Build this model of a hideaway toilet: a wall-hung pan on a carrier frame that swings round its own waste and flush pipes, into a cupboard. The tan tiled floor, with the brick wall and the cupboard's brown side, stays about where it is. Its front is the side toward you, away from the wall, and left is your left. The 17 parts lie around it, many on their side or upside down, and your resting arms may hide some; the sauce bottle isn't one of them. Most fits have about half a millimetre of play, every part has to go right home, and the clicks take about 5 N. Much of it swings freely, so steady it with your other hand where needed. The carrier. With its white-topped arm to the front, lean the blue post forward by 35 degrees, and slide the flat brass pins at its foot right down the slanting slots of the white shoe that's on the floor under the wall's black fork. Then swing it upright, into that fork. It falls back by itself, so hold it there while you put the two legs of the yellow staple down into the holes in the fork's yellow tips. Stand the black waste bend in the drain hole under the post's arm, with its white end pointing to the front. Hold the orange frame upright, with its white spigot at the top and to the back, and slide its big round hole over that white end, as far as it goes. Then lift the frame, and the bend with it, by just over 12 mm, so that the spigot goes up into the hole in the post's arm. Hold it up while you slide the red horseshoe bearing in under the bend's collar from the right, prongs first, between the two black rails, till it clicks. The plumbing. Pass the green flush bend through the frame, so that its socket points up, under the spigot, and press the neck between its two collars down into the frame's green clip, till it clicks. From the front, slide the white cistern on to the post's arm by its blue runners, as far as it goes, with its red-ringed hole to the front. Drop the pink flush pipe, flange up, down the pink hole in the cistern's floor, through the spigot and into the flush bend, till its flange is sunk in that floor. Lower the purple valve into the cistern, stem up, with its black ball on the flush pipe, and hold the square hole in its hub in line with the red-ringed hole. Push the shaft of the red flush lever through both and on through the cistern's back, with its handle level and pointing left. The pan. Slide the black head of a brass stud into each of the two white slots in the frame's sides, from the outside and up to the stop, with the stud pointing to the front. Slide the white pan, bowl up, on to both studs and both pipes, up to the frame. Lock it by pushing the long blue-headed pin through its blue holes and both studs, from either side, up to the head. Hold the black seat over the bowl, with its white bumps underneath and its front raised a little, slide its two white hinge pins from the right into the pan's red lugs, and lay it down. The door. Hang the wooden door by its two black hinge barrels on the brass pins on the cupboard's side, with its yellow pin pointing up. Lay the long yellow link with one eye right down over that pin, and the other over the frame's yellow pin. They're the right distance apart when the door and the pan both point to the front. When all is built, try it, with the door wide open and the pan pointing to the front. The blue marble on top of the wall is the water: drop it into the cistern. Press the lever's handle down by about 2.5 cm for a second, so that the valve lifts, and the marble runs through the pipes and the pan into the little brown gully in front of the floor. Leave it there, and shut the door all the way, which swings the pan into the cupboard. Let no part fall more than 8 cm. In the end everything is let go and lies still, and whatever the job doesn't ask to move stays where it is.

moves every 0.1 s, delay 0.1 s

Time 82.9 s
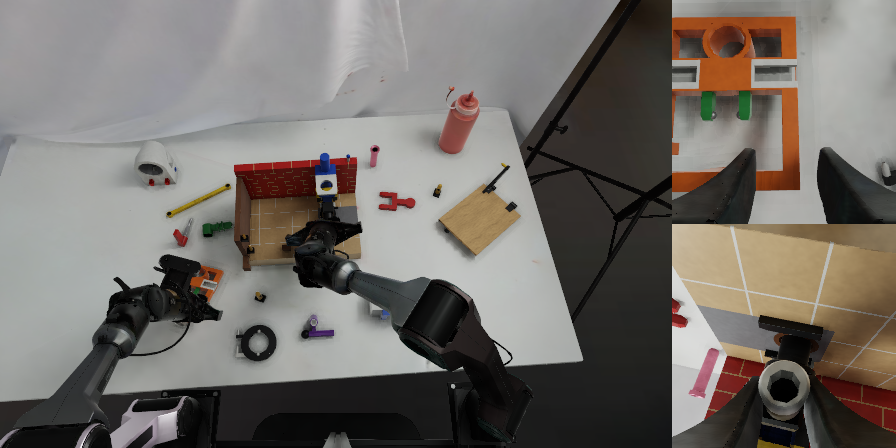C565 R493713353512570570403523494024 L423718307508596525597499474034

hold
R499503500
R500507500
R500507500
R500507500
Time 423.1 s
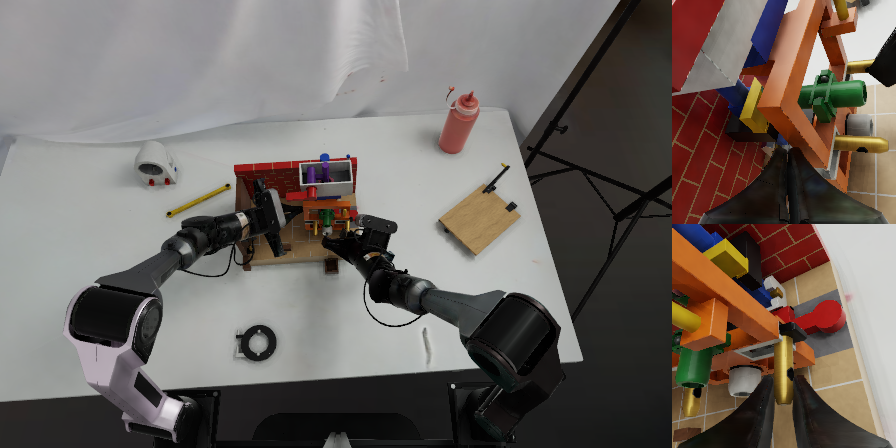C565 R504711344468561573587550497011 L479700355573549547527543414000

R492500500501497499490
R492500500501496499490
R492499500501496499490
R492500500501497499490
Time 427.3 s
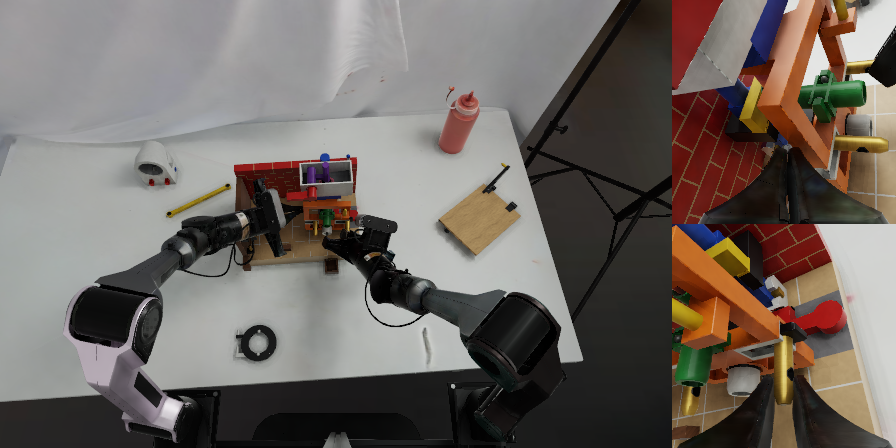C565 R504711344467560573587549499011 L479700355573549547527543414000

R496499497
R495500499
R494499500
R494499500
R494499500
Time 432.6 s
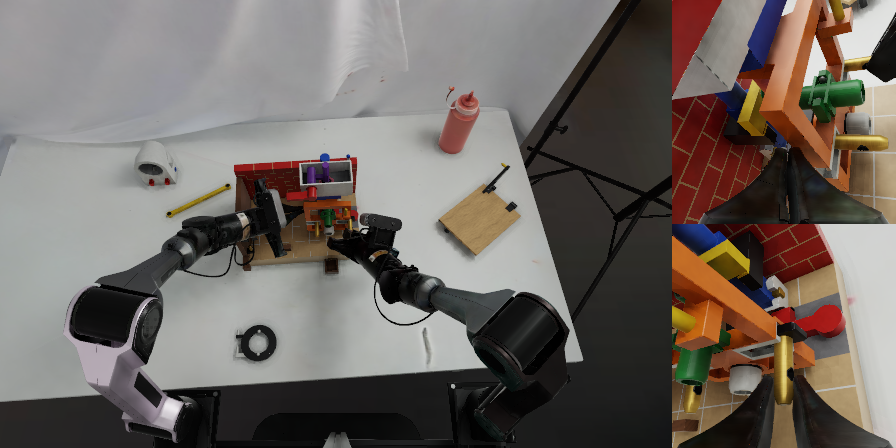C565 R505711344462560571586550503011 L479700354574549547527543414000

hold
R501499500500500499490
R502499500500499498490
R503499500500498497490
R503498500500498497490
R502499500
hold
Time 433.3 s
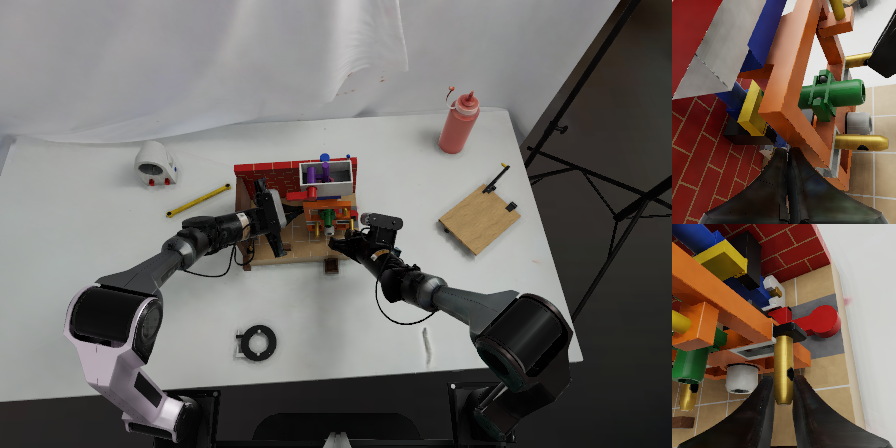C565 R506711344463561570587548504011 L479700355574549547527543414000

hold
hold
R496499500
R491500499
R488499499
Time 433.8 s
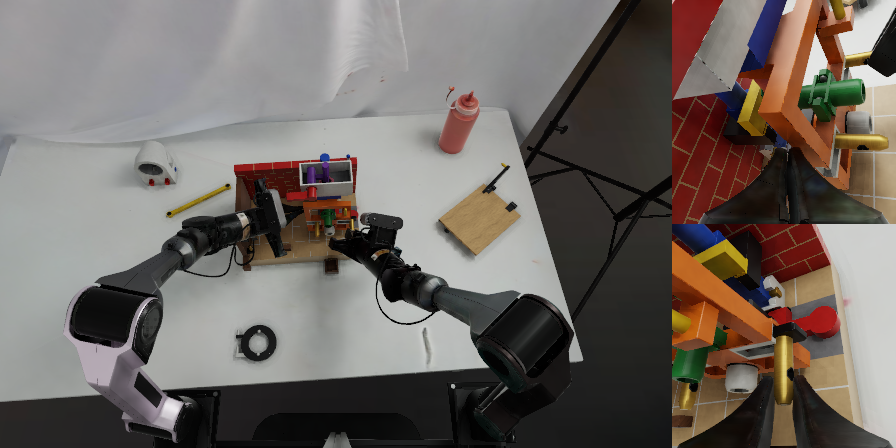C565 R507711344463561570588548505011 L479700355574549547527543414000

R485499500
R487499500
R485499501
R484498501
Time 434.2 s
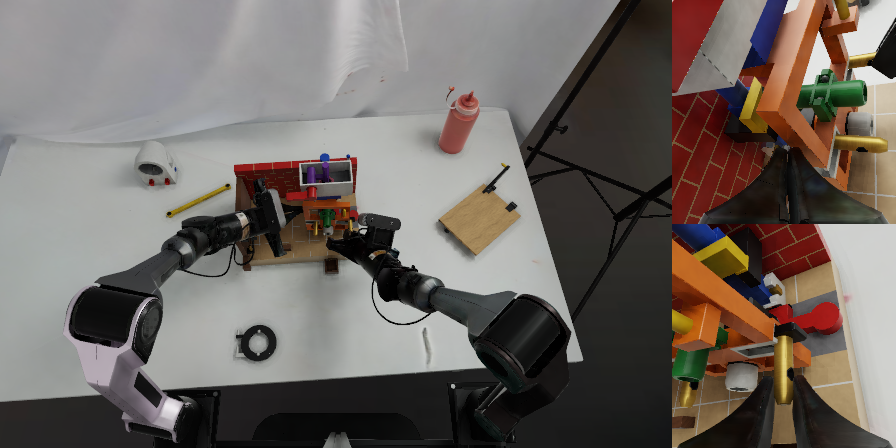C565 R505711343464562570588548502011 L479700355573549547527543414000

R484498501501497500490
R484498501502497500490
R484498501502497500490
R483497501502497500490
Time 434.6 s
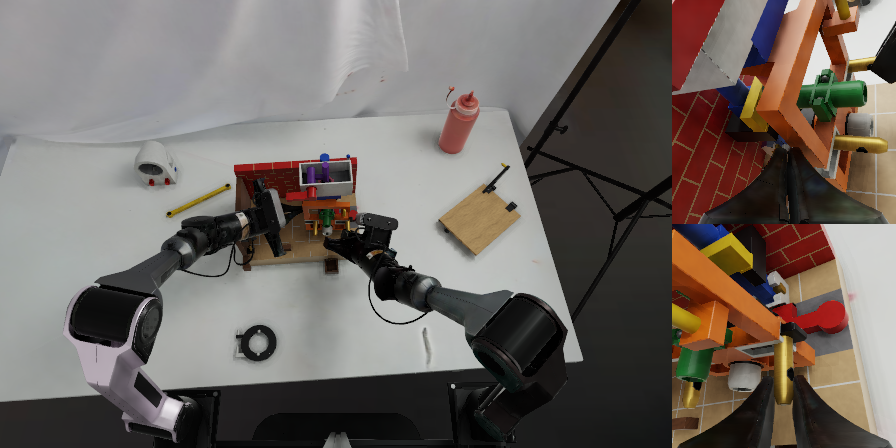C565 R504711343464562570588548502011 L479700355573549547527543414000

R483497500502497499490
R484497500502497499490
R486498500502497499490
R487497500502497500490
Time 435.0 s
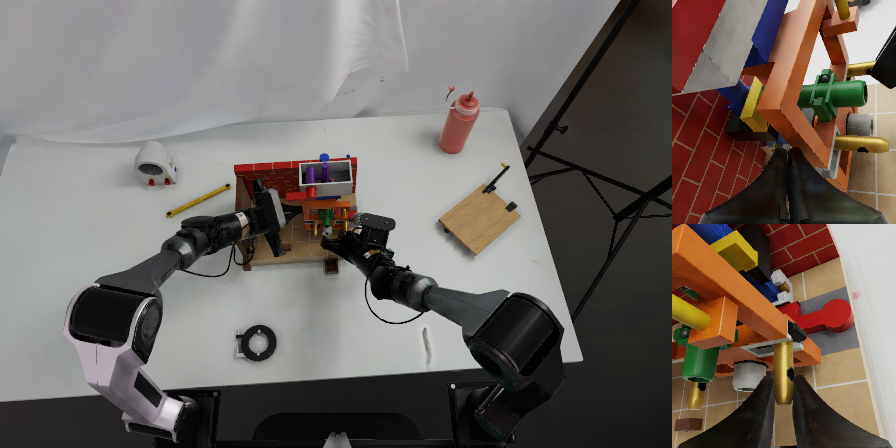C565 R503711343465562570588548501011 L479700355573549547527543414000

R487497500502496500490
R487498500502496500490
R487498500502496500490
R489498500502497499490
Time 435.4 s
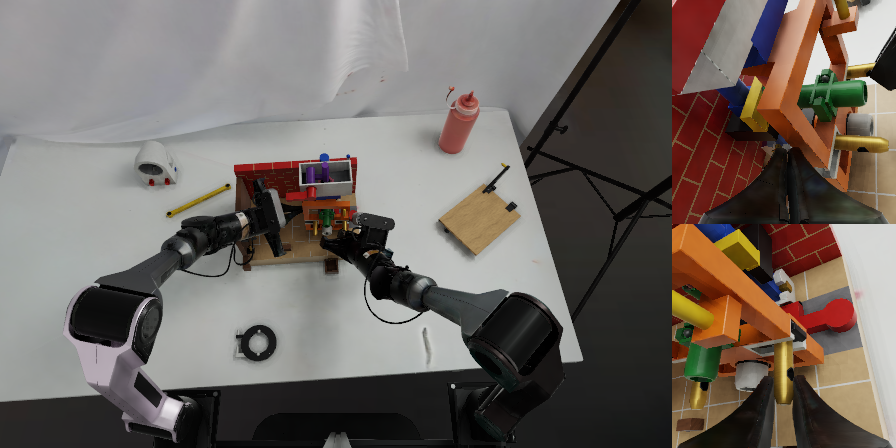C565 R502711344464562570587549501011 L479700355573549547527543414000

R491497500502497499490
R492498500502497499490
R493498500501497499490
R494498500501497499490
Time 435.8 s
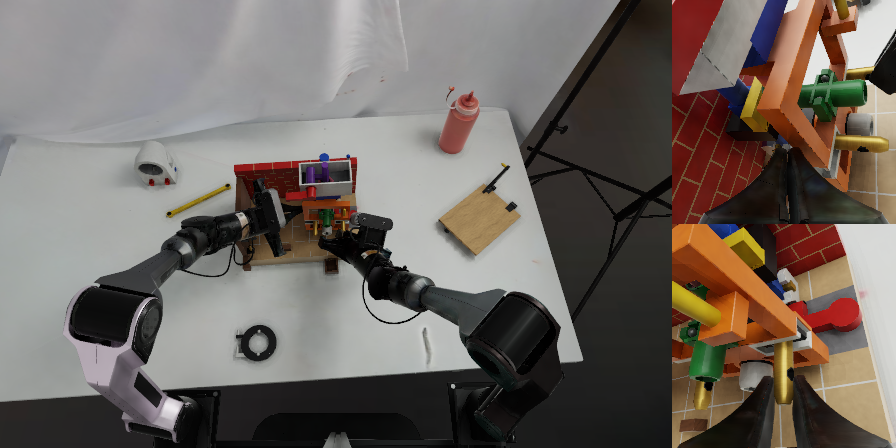C565 R501711344464562570587549502011 L479700355573549547527543414000

R494498500501497499490
R495498500501497499490
R495498500
R496498499
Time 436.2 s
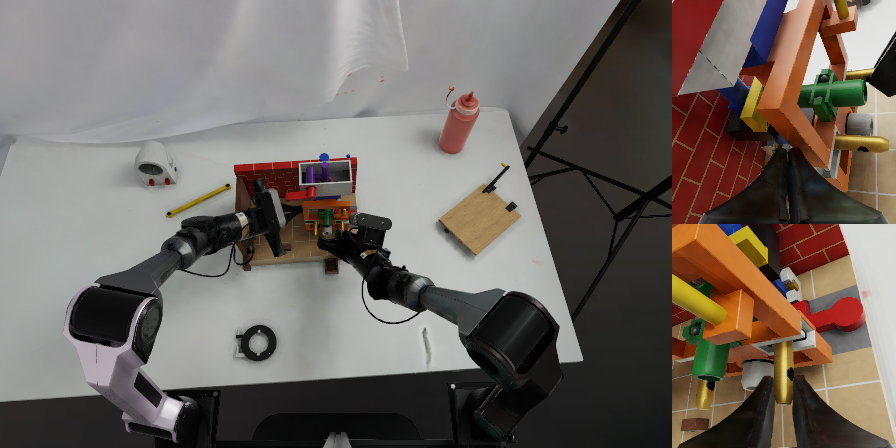C565 R501711344464562570587549502011 L479700355573549547527543414000

R496498500
R496498500
R496498500
R496498500
R496498500
R496498500
R496498500
R496498500
R495498498
R495498497
R496498499
R496498501
R496499499500498500490
R494500497
R495499498
R497498499
R497498499
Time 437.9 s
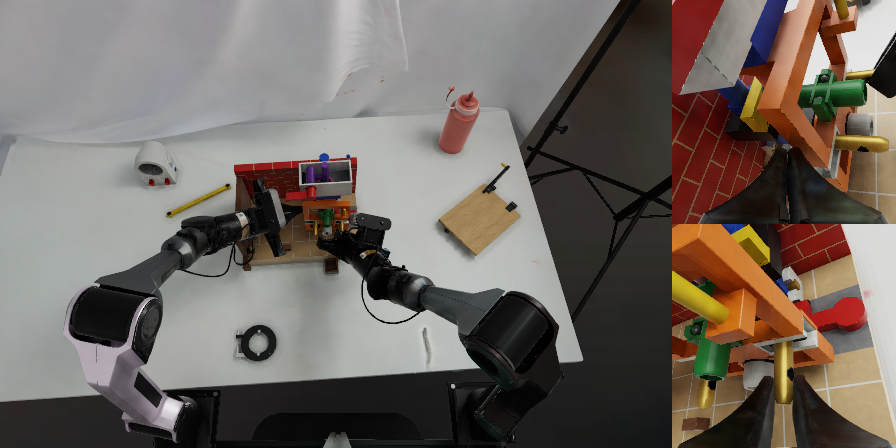C565 R500711344464561570587549502011 L479700355573549547527543414000

R497499499
R497499499
R497498499
R497498499
R497499499
R498499499
R498499499
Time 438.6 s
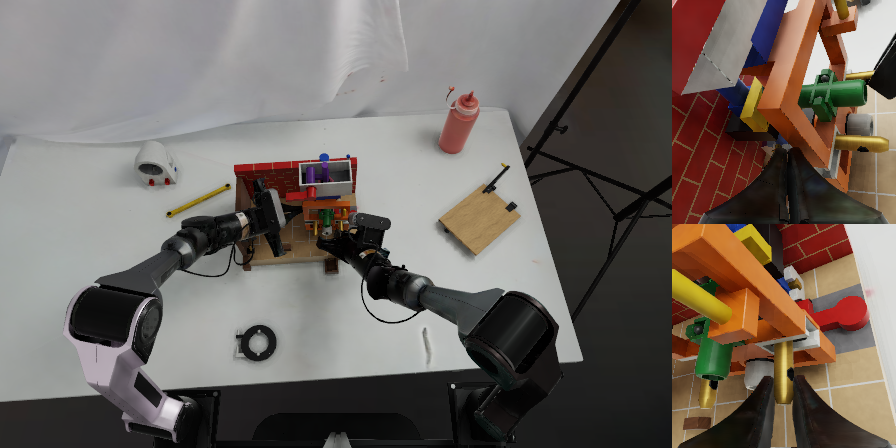C565 R500711344463562570587549503011 L479700355573549547527543414000

R498499499
R499499499
R499499499
R499499499
R499499499
hold
R498499499
R499499499
R496499498
R493499496500498500490
R493499497
R494499497
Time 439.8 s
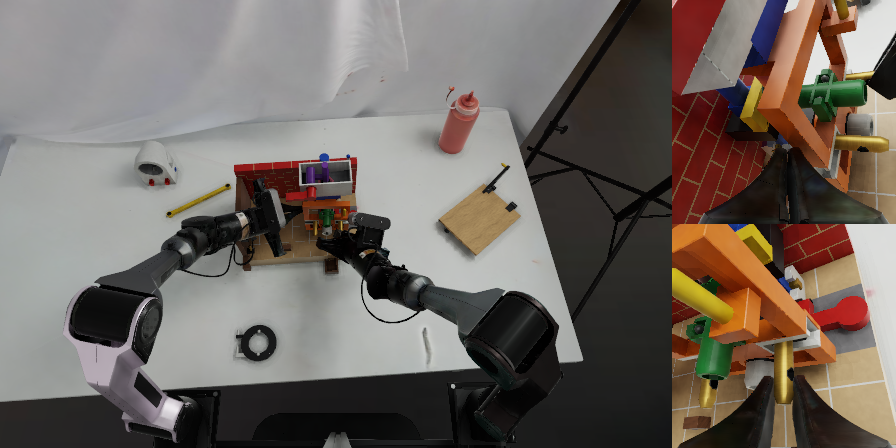C565 R500711344463562570587549503011 L479700355573549547527543414000

R494499497
R494499497
R494499497
R494499497
R494499497
R494499497
R495499497
R495499497
R495499497
R495499497
R495499497
R496499497
R496499497
R496499497
R496499497
R497499497
R497499497
R497499497
R497499497
R497499497
R497499497
R497499497
R496499498
R495498498
R495498498
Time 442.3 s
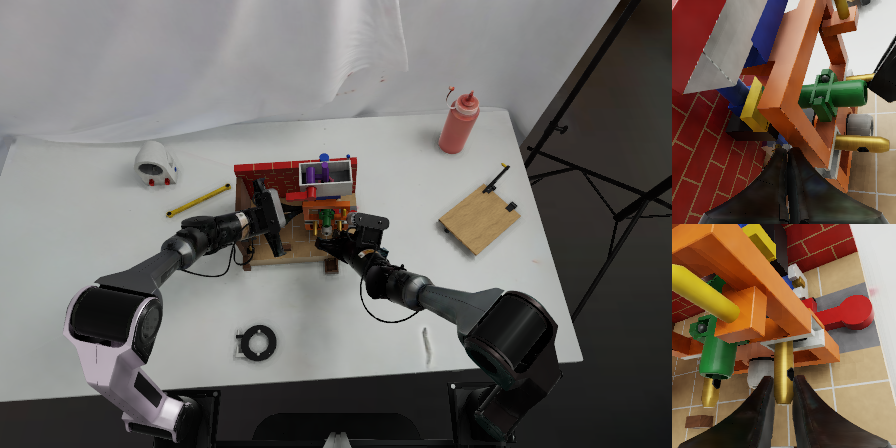C565 R499711344463562569587549503011 L479700355573549547527543414000

R495498497
R495498498
R496498498
R496498498
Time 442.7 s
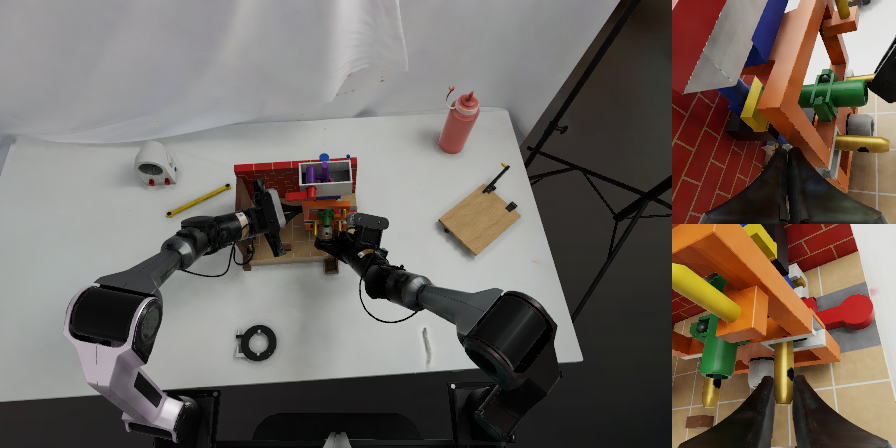C565 R499711343463562569587549503011 L479700355573549547527543414000

R496499498
R496498498
R496498498
R496498498
R496498498
R496498498
R496498498
R496498498
R495498497
R494498497
R495498499500497499490
R496497500500497499490
R496498500
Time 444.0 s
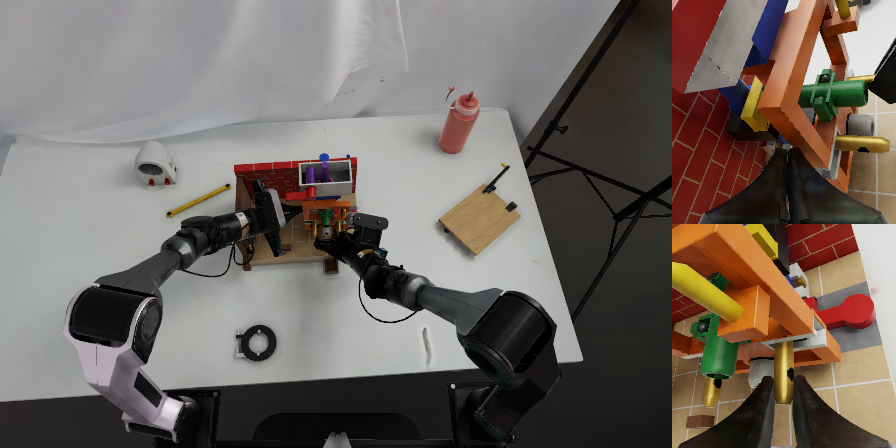C565 R499711343463562569587549503011 L479700355573549548527543414000

R496499499501497501490
R495499498501498501490
R494499495500499501490
R496498497
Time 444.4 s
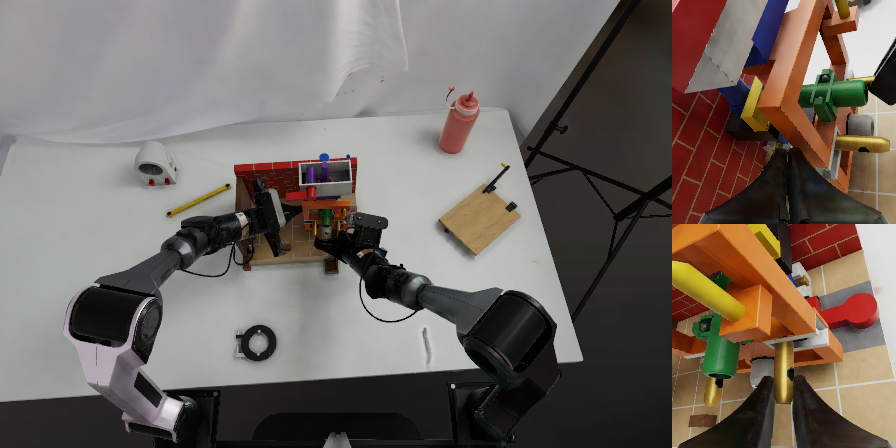C565 R499711344462562569587550503011 L478700355573549548527543414000

R497498499501499499490
R497498499
R497498499
R497498498
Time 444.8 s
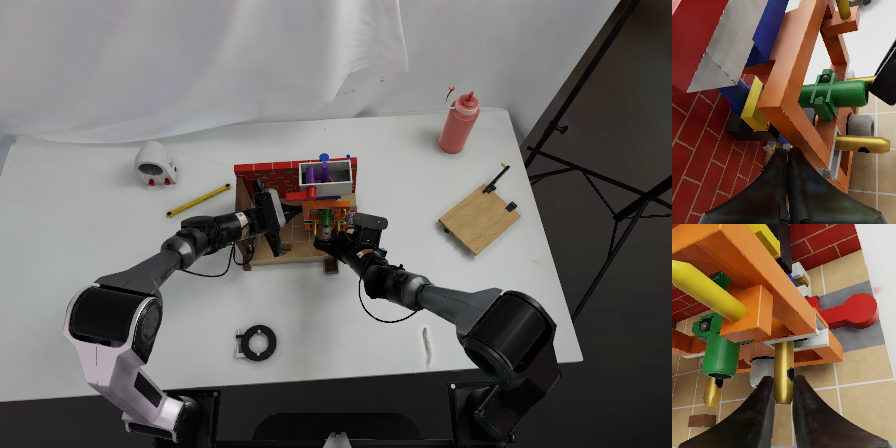C565 R499711343463562569587549503011 L478700355573549548527543414000

R497498498
R497498499
R497498499
R497498499
R497498498
R497498498
R497498499
R497498499
R497498499
R497498499
R497499498
R498500498
R498500499
R498499499
R498499498
R498500498
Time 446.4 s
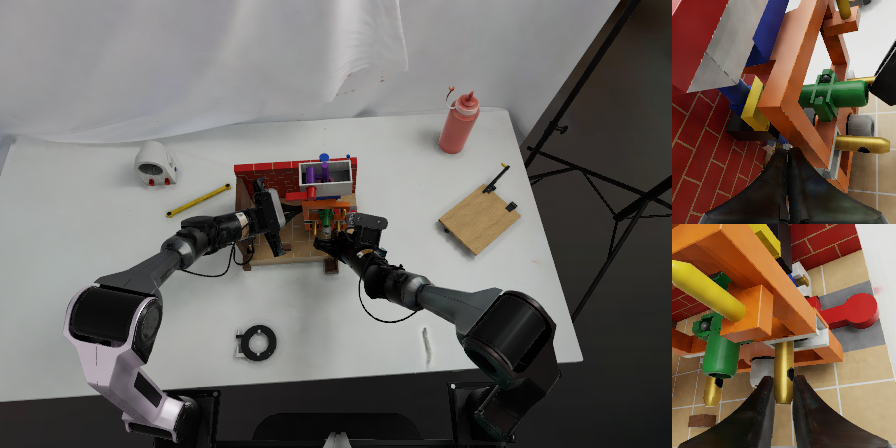C565 R499711343462562569587549503011 L478700355573549548527543414000

R498500498
R498500499
R498499499
R498499498
R498500498
R498500499
R498499499
R498499498
R498499498
R498500499500499500514
R498500498500499500512
R499500499500500500508
R505502501498503501500
R505501502498503501500
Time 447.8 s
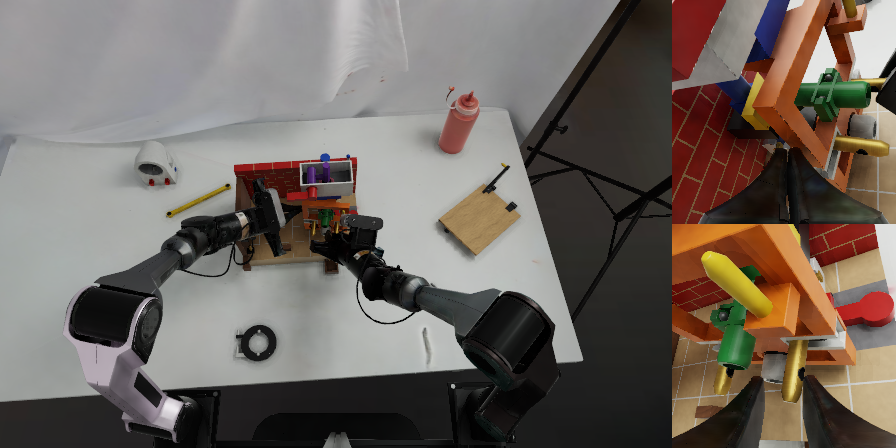C565 R496710343461561568588547508022 L478700355573549548528543414000

R505501502498503502500
R505501502499503502500
R505501502499503502500
R510495495
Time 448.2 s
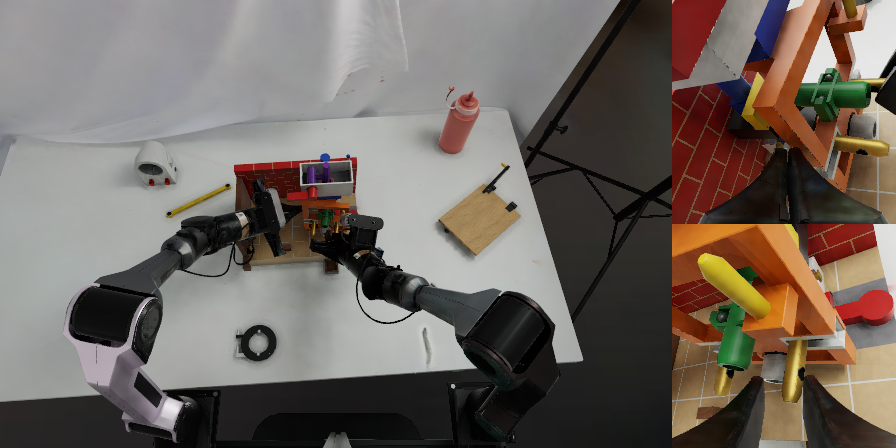C565 R496710343461562568587549507022 L478700355573549548528543414000

R514489488
R517485482
R517483479500502499500
R514491484 L498500501
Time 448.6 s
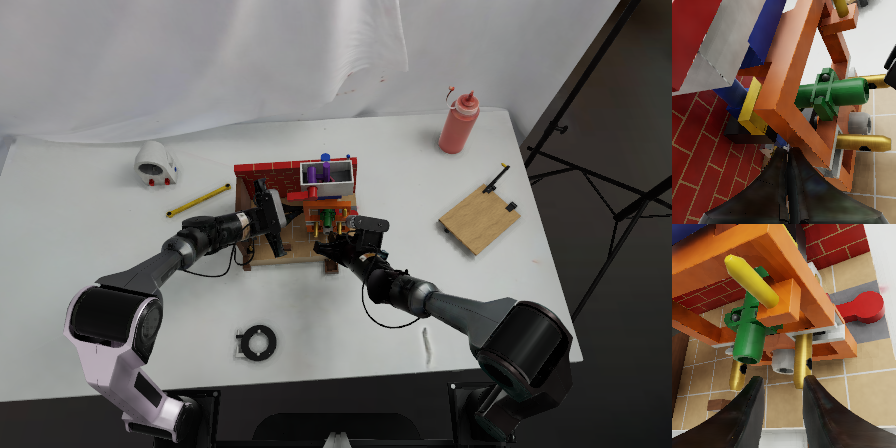C565 R498703338459559569586550508022 L481700353575548545525542413000

R514503491497503498500 L492502505500497502500
R513510496497503498500 L489503508500496502500
R512511498497502498500 L489503508500496502500
R512511498497502498500 L491503506500497502500
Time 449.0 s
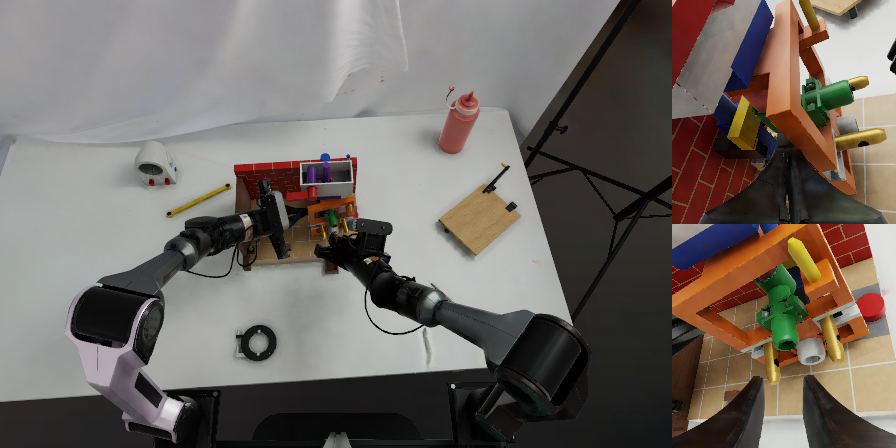C565 R499701336459559569586550507022 L482699353576548545525542413000

R511511499498502498500 L493502505500497502500
R509508499498502498500 L496501503
R507505501 L498500502
R505502502
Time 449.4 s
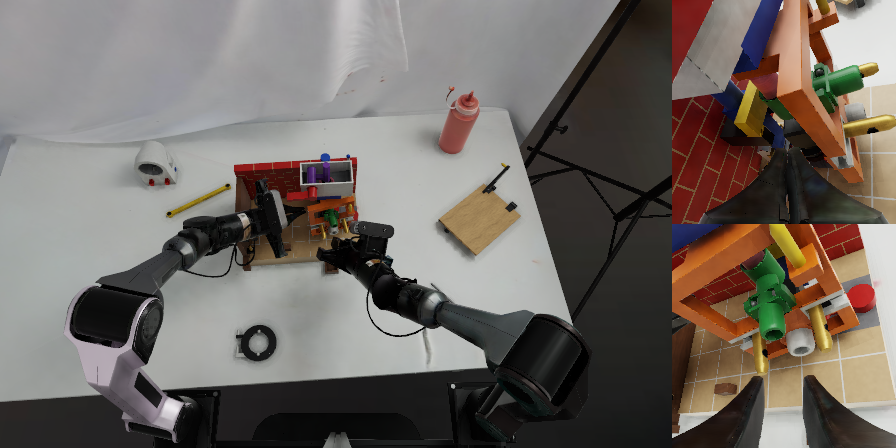C565 R500704335460561568587549506022 L480700354574549546526543413000

R503501502
hold
hold
hold
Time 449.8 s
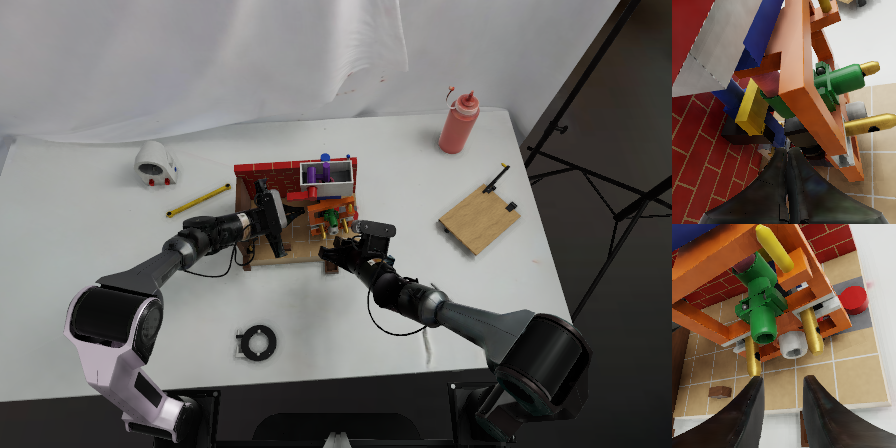C565 R501704336461562569587549505022 L479700354574549547526543413000

hold
R511503503497503502517 L490495497
R522505507494506504517 L479491494500499500500
R533508508490510506509 L474482498502497497540
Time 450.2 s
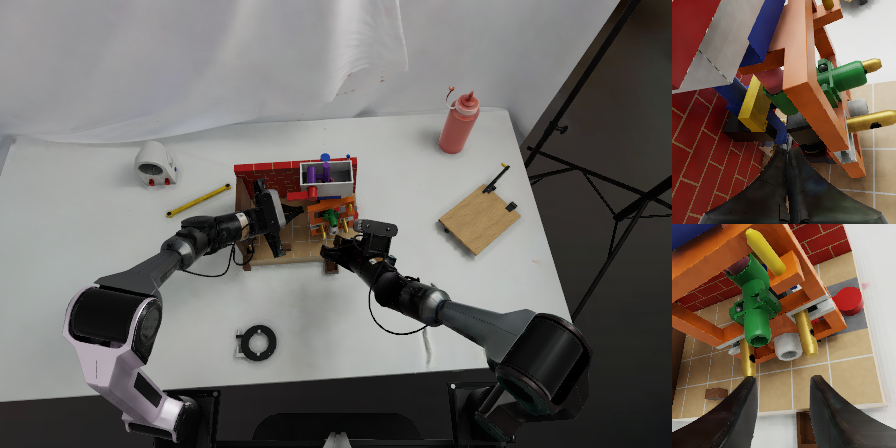C565 R505705337463563568587550501038 L476699355573549548527543414000

R538509507488512507500 L475476502503495494540
R527507503491508506500 L485480502503497495540
R527507501490508507500 L487477507504496494540
R529507499489509508500 L486472512506494492540
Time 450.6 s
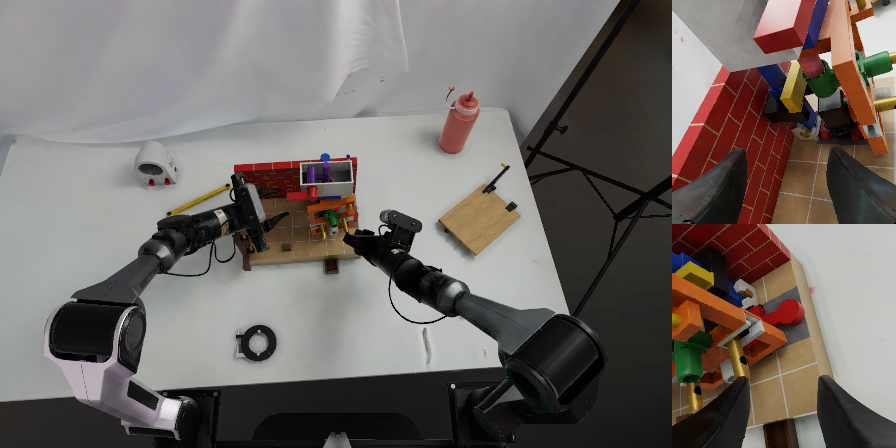C565 R515707339467568565583554486039 L469693356572545553533546417053

R525506499491508506500 L489474511505494492537
R524506497492509506500 L486469514507493492521
R524506496491509507500 L484465515509493492507
R526506496491509507500 L482461517511493492500
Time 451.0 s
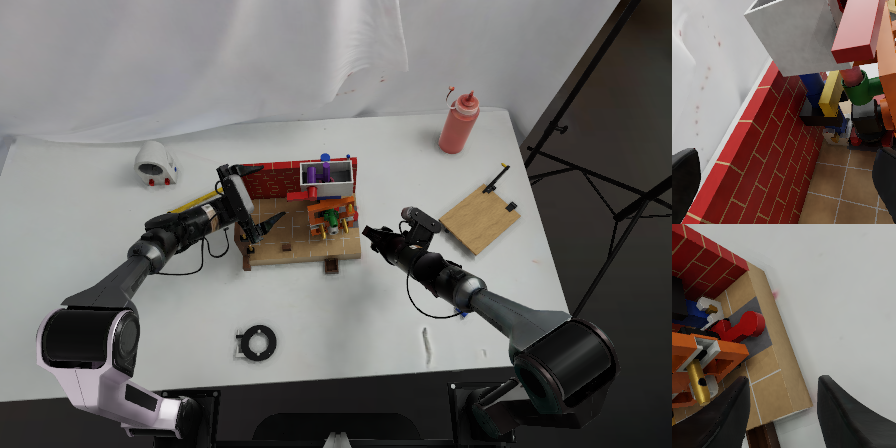C565 R524709340469572562577557472039 L464686360570538561543546422098

R525506495490510507500 L480459516511493492500
R525505493490510507500 L479458515511492492500
R524505492490510507500 L479458514511492492500
R525506490490510507500 L474463516510491492500
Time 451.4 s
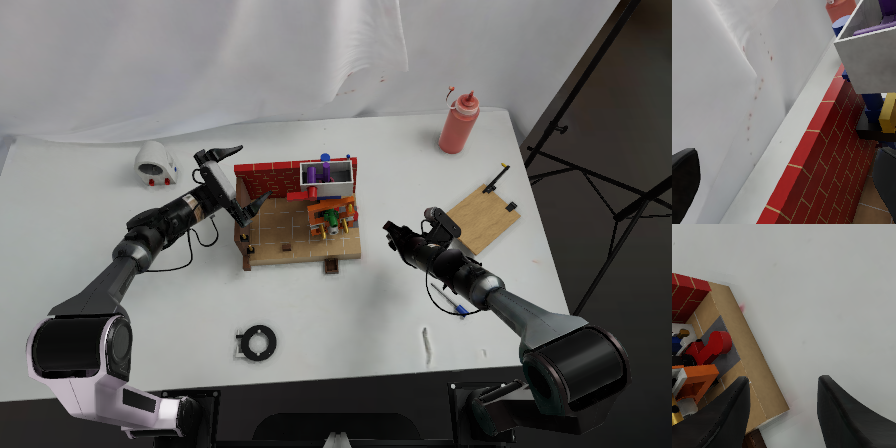C565 R533711339470576558568559457039 L456675366566526571554550432098

R526506489490510508500 L470468517508490492500
R523506489491510507500 L471474516506490493500
R521505488491510508500 L471489517502489493500
R521505487491511508500 L471502519498488494500
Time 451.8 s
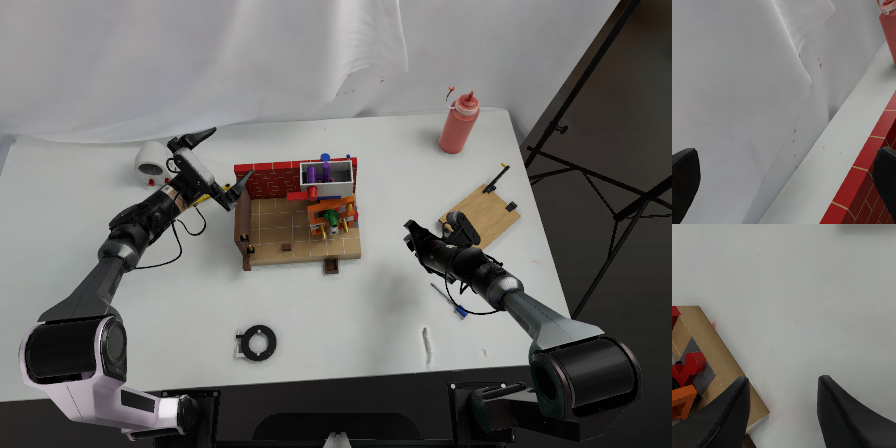C565 R542712336471579554558559444039 L447667372558516580565550443098

R520504487491510508500 L471511520495489495500
R519504486491510508500 L468519521493488495500
R519504485491510508500 L467522520491487493500
R517505485492510508500 L468521518492487493500
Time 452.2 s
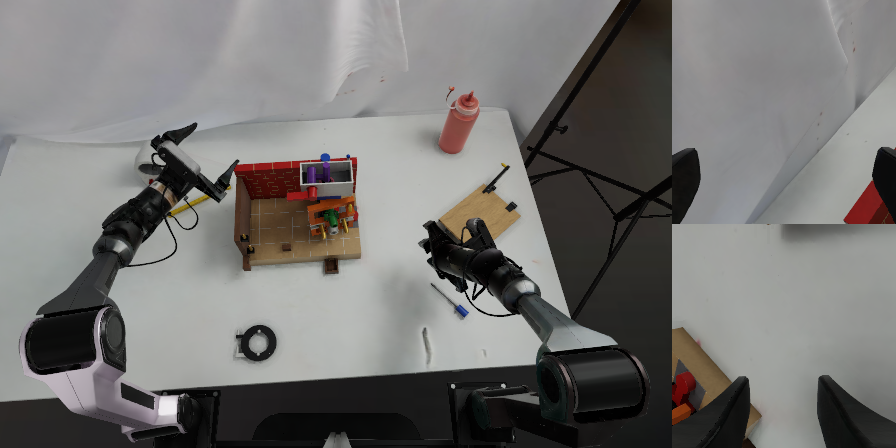C565 R549713333471582550545558432039 L437670377549518586574544449098

R516504484491510508500 L467522517492487493500
R515504483491511509500 L466523517492487493500
R514503484492511509500 L468523515492488493500
R513503481492510508500 L467524514492487493500
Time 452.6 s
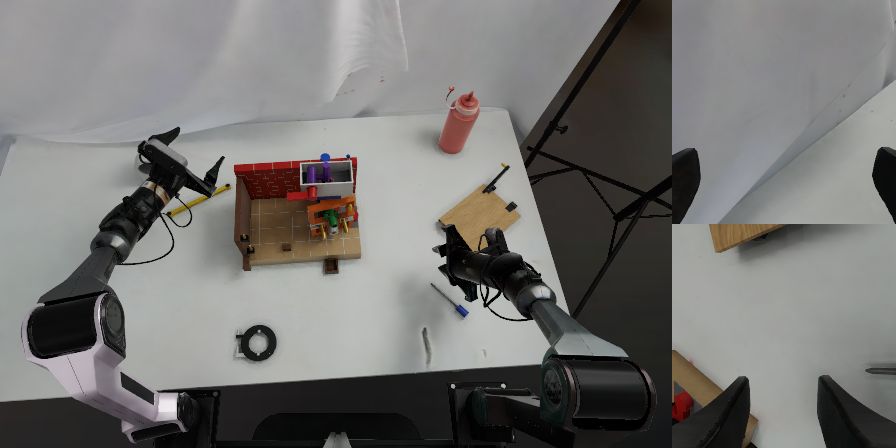C565 R556714329471583547531554422039 L426677382537523590583534457098

R513503481491510509500 L466525513492487493500
R511503482492510509500 L467524511492488494500
R510503481491510509500 L466525509492487493500
R509502480491511509500 L465526508492487493500
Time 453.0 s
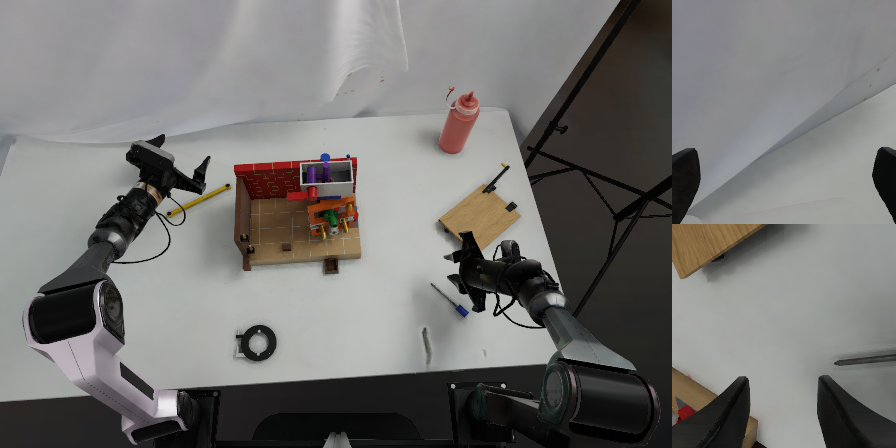C565 R561714324469584543516550415039 L415685385526529592591525466098

R508502481492510509500 L468525507493488493500
R507502480492510509500 L467526506493487493500
R507501480492510509500 L466527505493487493500
R506501481492510509500 L468526504493487493500
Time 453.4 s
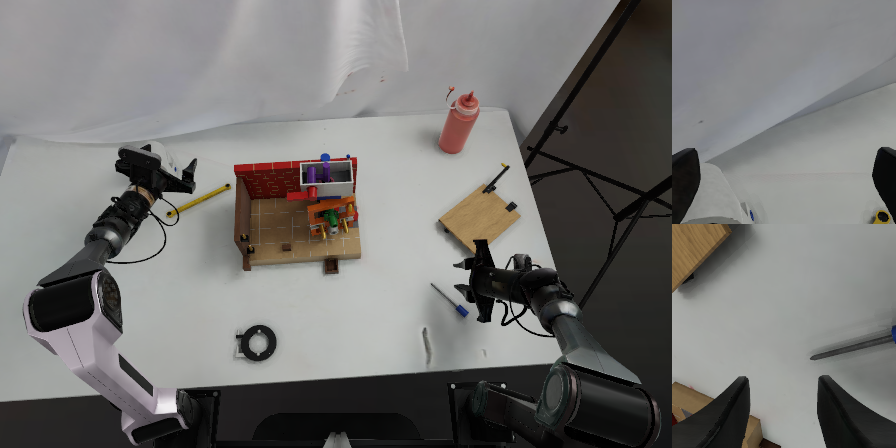C565 R564715319466585541501544410039 L404694387516535592596516478098

R504501480492511510500 L467527502493487493500
R503501479492511510500 L467528501493487493500
R502500480492510510500 L469526500493488493500
R502499478491511511500 L469527498493488493500
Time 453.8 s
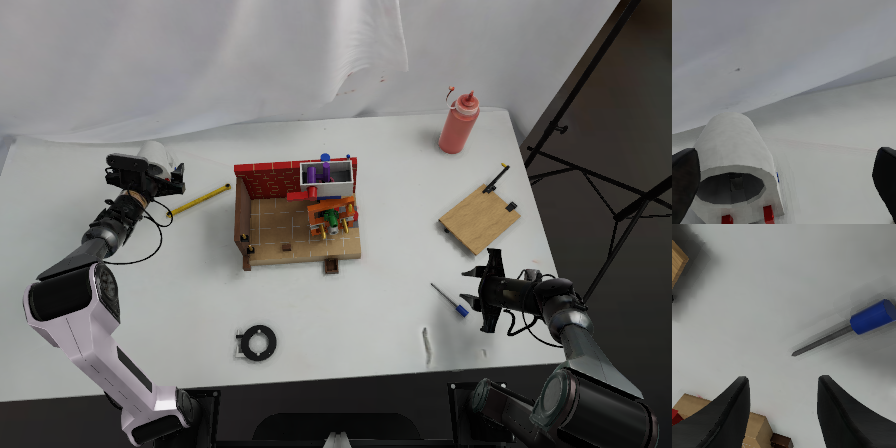C565 R567714313463584539485536408039 L393702387505542590599508491098

R501499476490513513500 L468529497493487492500
R499500482492510510500 L478521498495491495500
R498499481492511511500 L486518505497493496500
R498498479492512512500 L491517512498495497500
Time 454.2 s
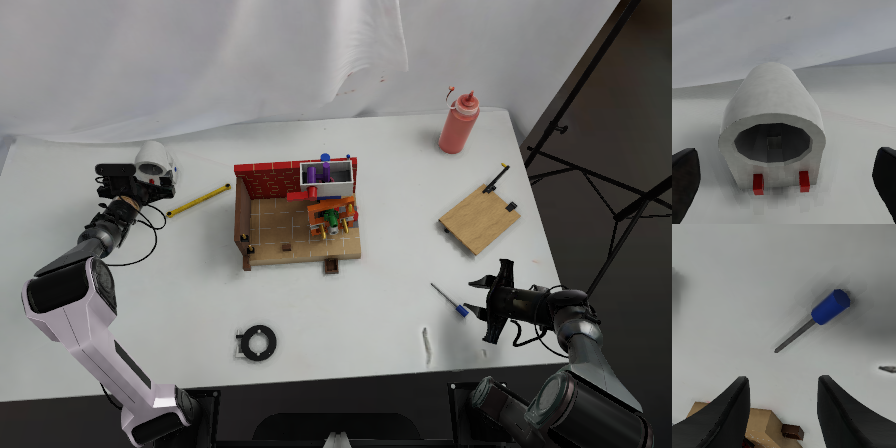C565 R569714308460583537470526408039 L384711385497549587600501503098

R497497476491514514500 L495513511499497498500
R495497475490515515500 L499508506
R498503480492517515500 L502503502
R502509485494518514500 L503501502
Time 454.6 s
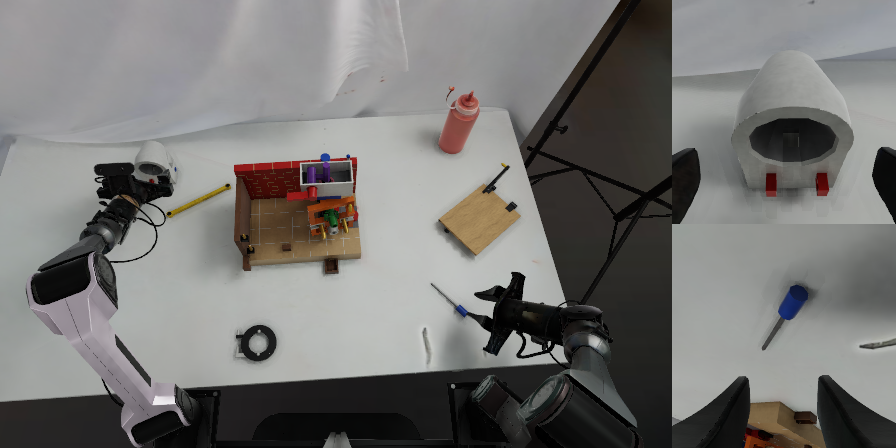C565 R569713301455581538452514413039 L381714388494550586600500507098

R506514490496517512500 L503501502
R507516494498515510500 L503501502
R507515496499513507500 L503501502
R505512498499510505500 L503501501
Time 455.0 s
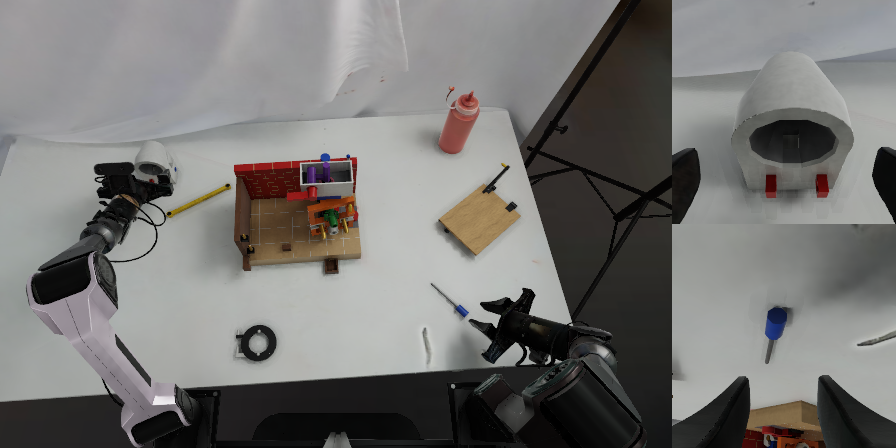C565 R572716298454577544435505424039 L381714388494550587600500507098

R501510499499507504500 L502501501
R498510500499504504500
R497510501499504504500
R497510501499504503500
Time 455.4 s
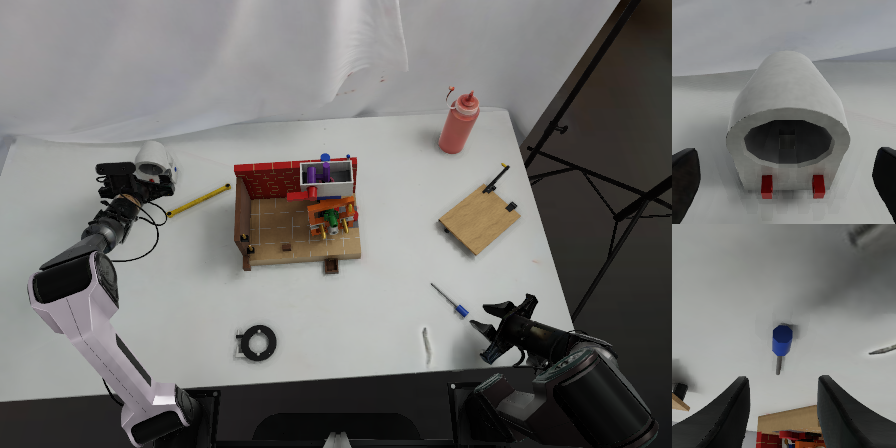C565 R573720298456576547430503429039 L382714388495550587600499507098

R497510501499504503500
R496510501498503503500
R496507501498502503500
R496504500499501503500
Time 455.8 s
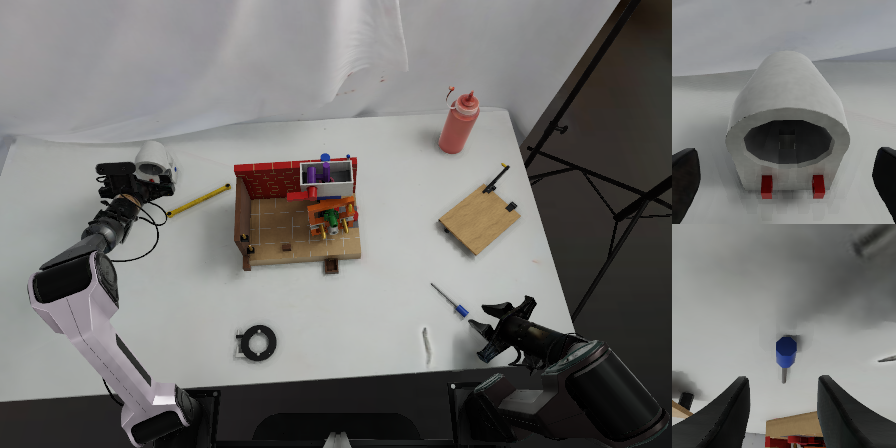C565 R574722299457576549427503432039 L382714388495550587600499507098

R495503499499500503500
R495502499
R495502498499500503500
R495502498499500503500
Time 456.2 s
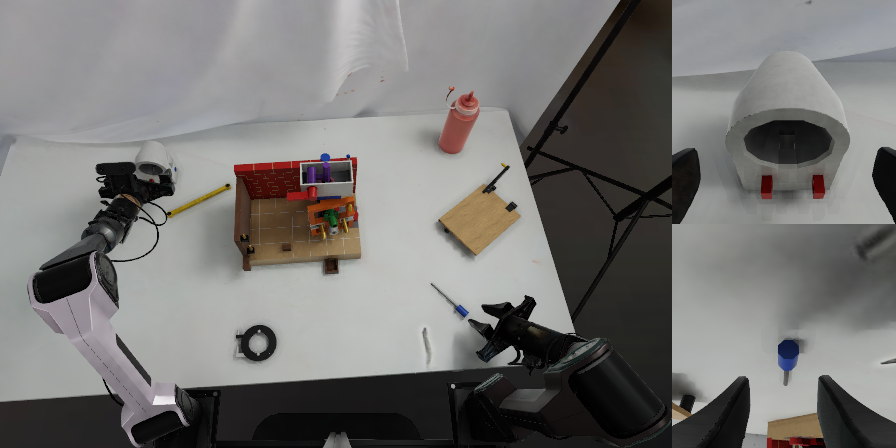C565 R574723299457576549427502432039 L382714388495550587600499507098

R496501499
R497500500
hold
hold
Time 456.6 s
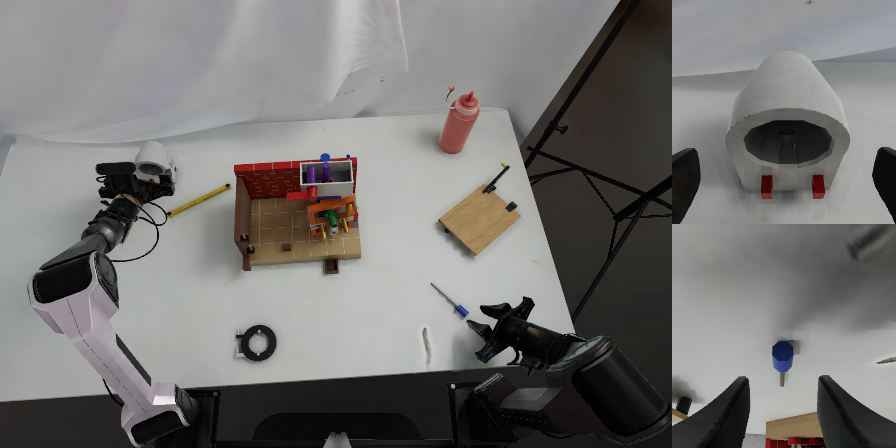C565 R573723299456576548427501432039 L382714388495550587600499507098

R495506504 L500504508
R493511507500501501500 L500508514
R494514509 L500510517500500501500
R498512507 L500509512
R499510506 L500507510
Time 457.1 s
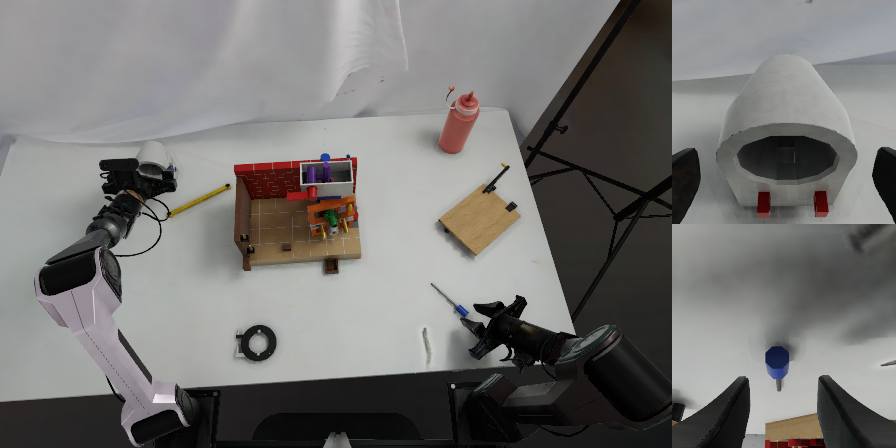C565 R570726301455575549426499433039 L382717393495549587600499506098

R498509505 L499505509
R497508505 L499505509
R499506503 L499503505
R499506503 L500503504
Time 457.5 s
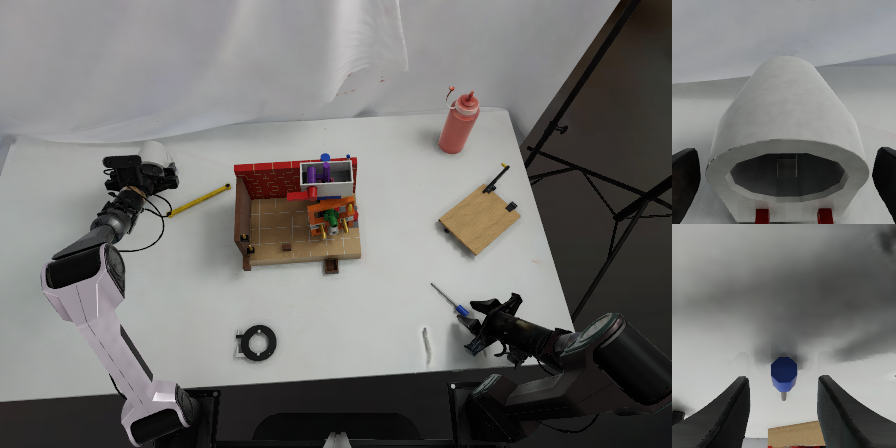C565 R570729303455575549426499433039 L382719396494549587600500507098

R498506503 L500504505
R498507504 L500504507
R498507504 L500505506
R499505502 L500503504
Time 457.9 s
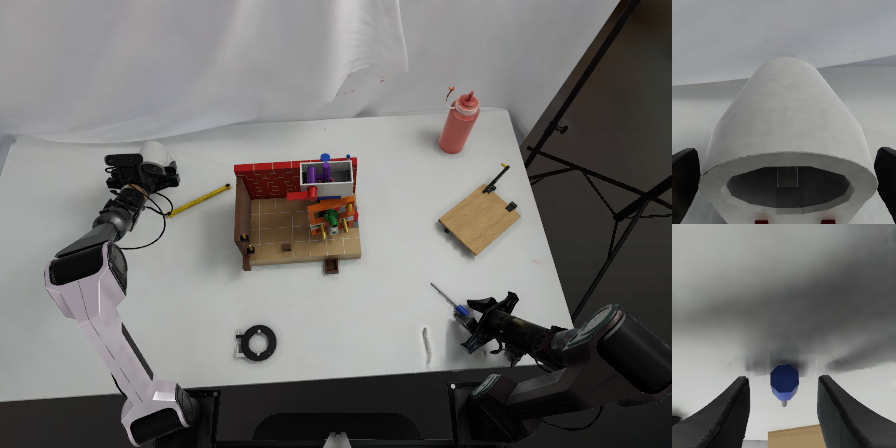C565 R569731304455575549426499433039 L382720398494549587600500507098

R500502500 L500502501
R501501499500500499461 L501501500500500500460
R501501499500500499461 L501501500500500500460
R501501499500500499477 L500500500500501500460
